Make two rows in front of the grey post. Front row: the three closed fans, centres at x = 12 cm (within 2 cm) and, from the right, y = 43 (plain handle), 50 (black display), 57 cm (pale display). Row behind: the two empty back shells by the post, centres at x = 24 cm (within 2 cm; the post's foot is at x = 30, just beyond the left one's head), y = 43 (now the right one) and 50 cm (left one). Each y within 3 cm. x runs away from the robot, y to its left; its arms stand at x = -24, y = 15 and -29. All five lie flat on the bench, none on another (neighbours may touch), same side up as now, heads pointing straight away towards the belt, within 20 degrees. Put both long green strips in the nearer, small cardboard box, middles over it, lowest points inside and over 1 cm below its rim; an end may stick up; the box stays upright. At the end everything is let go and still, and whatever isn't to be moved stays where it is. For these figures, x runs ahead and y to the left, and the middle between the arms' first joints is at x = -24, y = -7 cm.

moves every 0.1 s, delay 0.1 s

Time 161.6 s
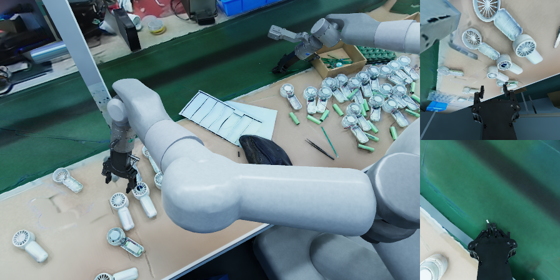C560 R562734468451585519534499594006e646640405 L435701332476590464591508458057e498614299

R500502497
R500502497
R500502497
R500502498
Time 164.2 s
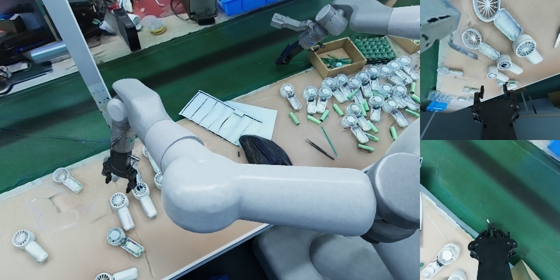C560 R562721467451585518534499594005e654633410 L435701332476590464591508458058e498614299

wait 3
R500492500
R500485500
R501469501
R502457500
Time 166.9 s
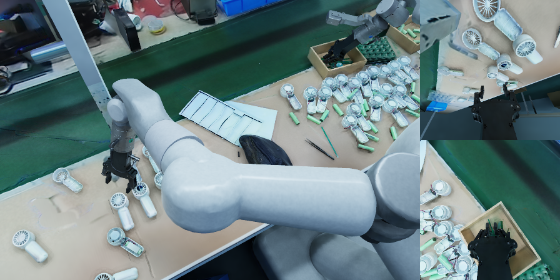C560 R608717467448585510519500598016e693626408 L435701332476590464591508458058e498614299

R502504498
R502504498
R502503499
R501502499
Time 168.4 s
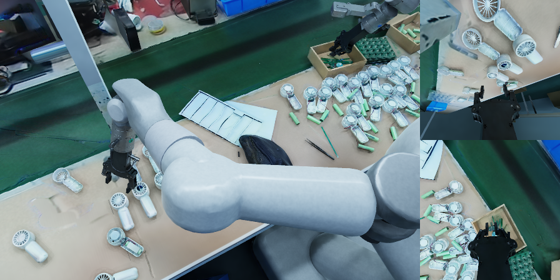C560 R608703460454588510505491600017e699619406 L435701332476590464591508458058e498614299

R493502455511473491528
R494505454510472491519e501498500
R494506453509471491500e497499501
R492507453507472491500
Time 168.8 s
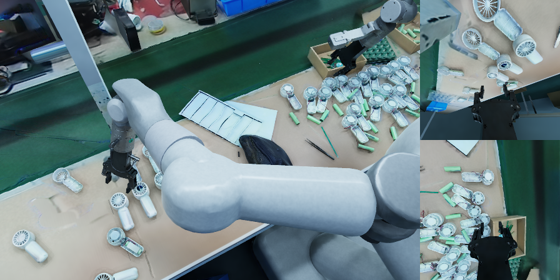C560 R606705441464593508463478590044e700616406 L435701332476590464591508458058e498614299

R493507452507472490500
R492505453507471491500
R493506453506470491500
R494507454505470491500
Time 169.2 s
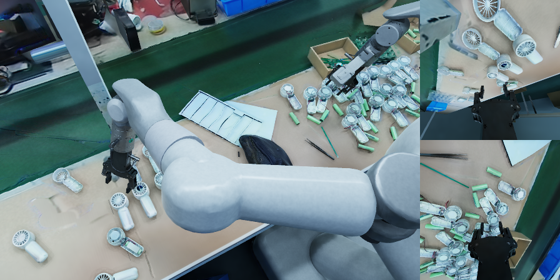C560 R604709422475597505428478565044e694614409 L435701332476590464591508458058e498614299

R494507454504470491500
R494507454503470491500
R494506454503469491500e468500508
R494507454502469492500e465502507
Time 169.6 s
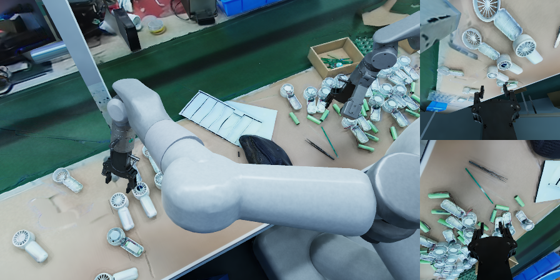C560 R602712403486599503405486527044e683611412 L435701332476590464591508458058e498614299

R493508452500470492500
R496507459500474492500
R496505466500477494500
R496503477500484496500
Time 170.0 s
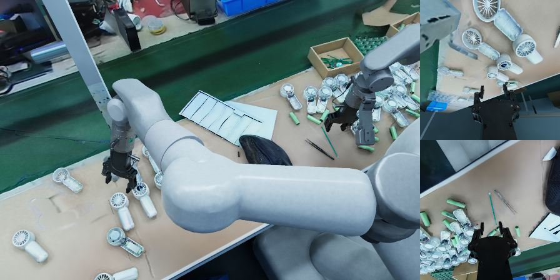C560 R600715385497600500401497487044e669612414 L435701332476590464591508458058e498614299

R498502485500489497500
R499501494500495499500e488493499
Re494493499
R499499503
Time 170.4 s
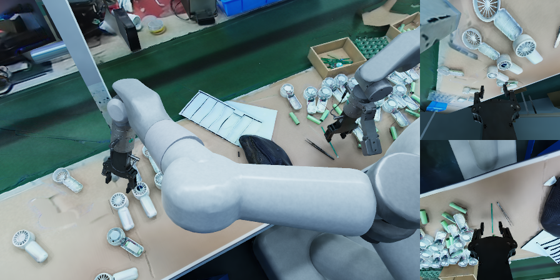C560 R599716379500600499403500474044e662611414 L435701332476590464591508458058e498614299

R499499502
R499499502
R499499502
hold
hold
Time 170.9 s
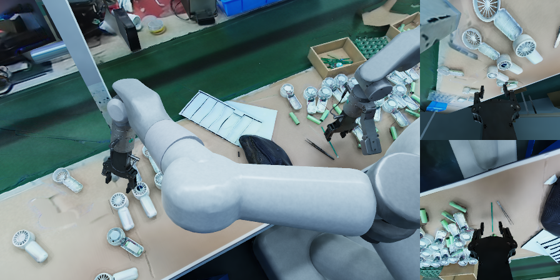C560 R599716380500600499403500474044e661610414 L435701332476590464591508458058e498614299

hold
hold
R499505501500499500472
R497510503500499500472
R498515503500499500480
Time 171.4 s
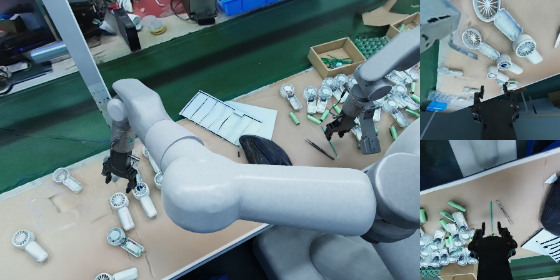C560 R598717380500600500403500474028e661610414 L435701332476590464591508458058e498614299

R499518502500499499495
R500517500
R501514499
R501510498
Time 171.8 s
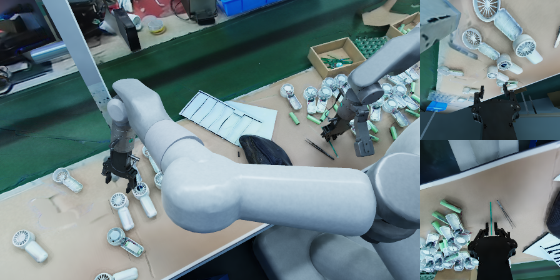C560 R597723382500600500404500473016e658613414 L435701332476590464591508458058e498614299

R501507498
R501505498
R501505499
R501506499
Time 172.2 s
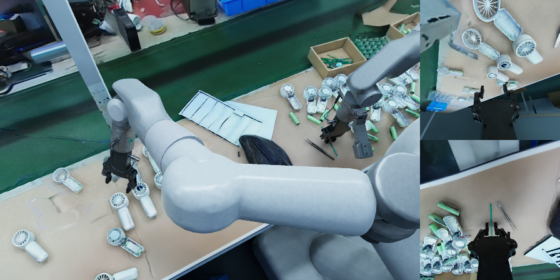C560 R597725381501600500404500473016e658615413 L435701332476590464591508458058e498614299

R501506499
R501505499500500500495
R501504499500500500495
R502504499500500500493
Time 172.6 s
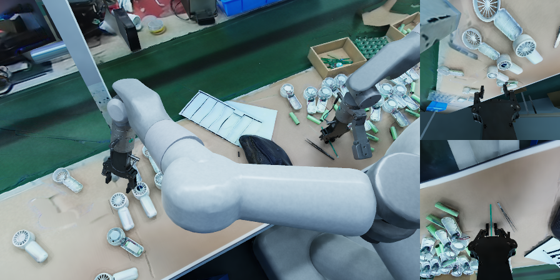C560 R597726381500600500404500473013e657615413 L435701332476590464591508458058e498614299

R502504499
R503504499500501499490
R503503499500500499494
R502502499
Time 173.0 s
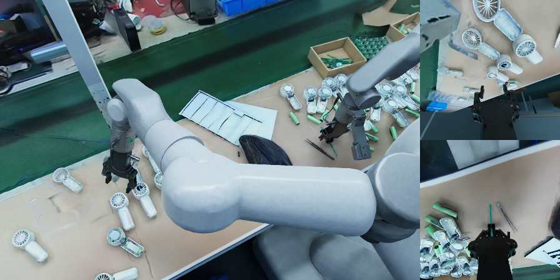C560 R597727381500600500404500473004e657616413 L435701332476590464591508458058e498614299

R502502499
R502502499
R502498499
R502493499
R502484499
R499476499
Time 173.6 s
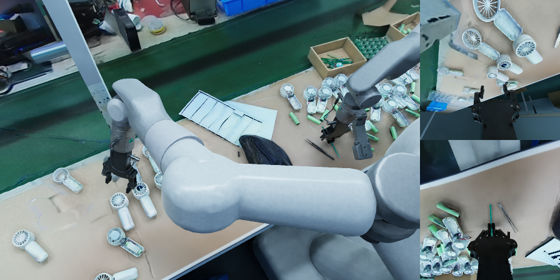C560 R598725381501600500404501473004e658615413 L435701332476590464591508458058e498614299

R498480500
R498486500
R499493499
R499496499e499493500
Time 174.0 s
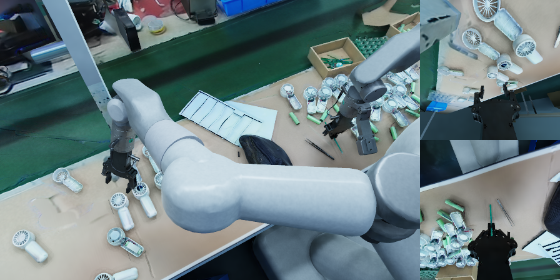C560 R598719381501600500404501473004e659611414 L435701332476590464591508458058e498614299

R500498499e499494500
hold
hold
hold
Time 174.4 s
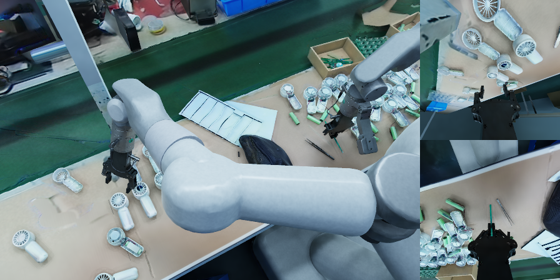C560 R598718381501600500404501473004e659610414 L435701332476590464591508458058e498614299

hold
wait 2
R500493504500502501497
R501487507
R505486526500509500497
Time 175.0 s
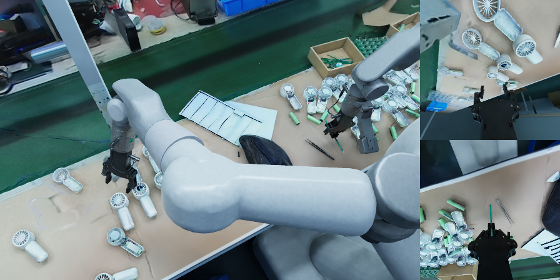C560 R598717382500600500403500474004e661609414 L435701332476590464591508458058e498614299

R509487540500514500497
R511489556501518501497
R513490560500520501497
R515490564500521500497
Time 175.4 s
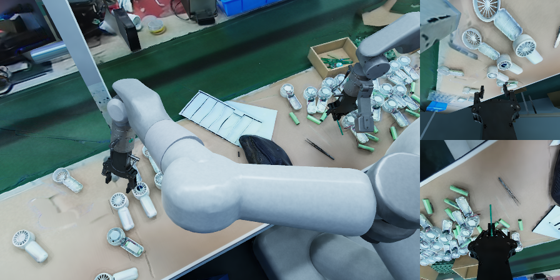C560 R602712398500600499400500493004e671606413 L435701332476590464591508458058e498614299

R515490564501521500497e519492497
R514490563501521501497e514493497
R515490564501521500497
R516491564500521500497
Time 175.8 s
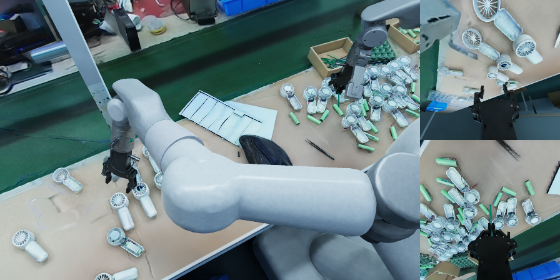C560 R608708423500600499403500522004e678604412 L435701332476590464591508458058e498614299

R515491563500521500497
R515491562500521500497
R515492561500521500497
R515494559500520500497
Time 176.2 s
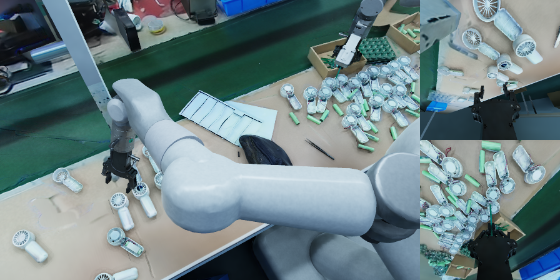C560 R613705445499600499412500547004e679604412 L435701332476590464591508458058e498614299

R515496558500520500497
R510516537500513500497
R505536517500506500497e481518503
R503543502e484518502
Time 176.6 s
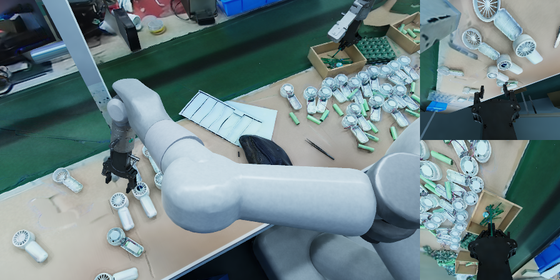C560 R617706467498600500426499568003e672609414 L435701332476590464591508458058e498614299

R504537501
R503526499
R502519498
R502510500500500500515
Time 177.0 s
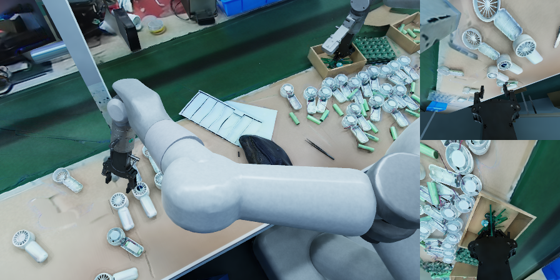C560 R618718467499600499427499568003e667615414 L435701332476590464591508458058e498614299

R502505499500500500515
R502502500500500499512
R502502500
R502501500
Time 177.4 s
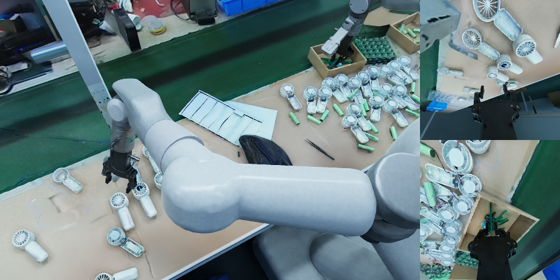C560 R617720467498600499427499568017e667616414 L435701332476590464591508458058e498614299

R503502500
R503501500
hold
hold
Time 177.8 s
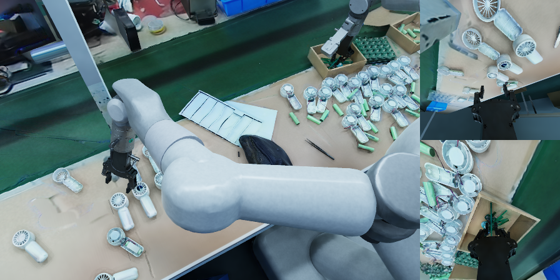C560 R618720467499600499427500568017e667616414 L435701332476590464591508458058e498614299

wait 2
R500493500
R500486500
R499468502
R498455502
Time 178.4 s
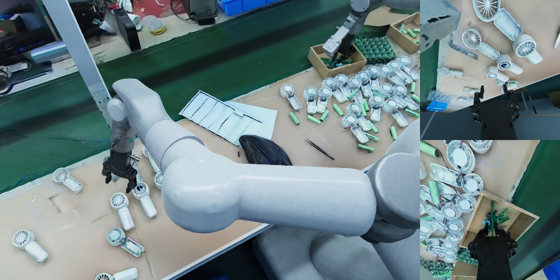C560 R619717467500600499427501568017e668614414 L435701332476590464591508458058e498614299

R496450503
R495452502
R496465501
R496476501
